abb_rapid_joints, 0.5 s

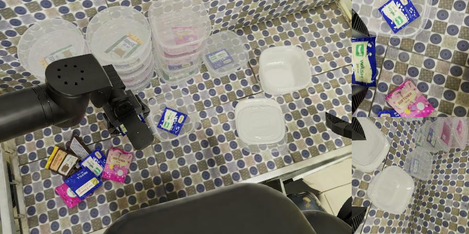R joints 37 -9 -57 -140 -3 43 73, 254 -450 206, 74 29 -61, 37 -93 1, 94. L joints 87 152 63 -101 -8 -1 -63, 392 55 96, 0 0 -100, -25 97 0, 73. Camera 138 -1 847, 29 -9 -95, -30 -95 0
T_ROB_R: MoveAbsJ [37.0,-8.5,-57.4,-139.8,-2.7,42.7,72.6], vmax, fine, tool0;
T_ROB_R: g_MoveTo 94.4;
T_ROB_L: MoveAbsJ [86.6,151.7,62.8,-100.8,-8.0,-1.1,-63.1], vmax, fine, tool0;
T_ROB_L: g_MoveTo 73.0;

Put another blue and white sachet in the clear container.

T_ROB_L: MoveAbsJ [95.1,168.3,72.0,-98.4,2.7,42.2,-66.2], vmax, fine, tool0;
T_ROB_L: g_MoveTo 66.8;
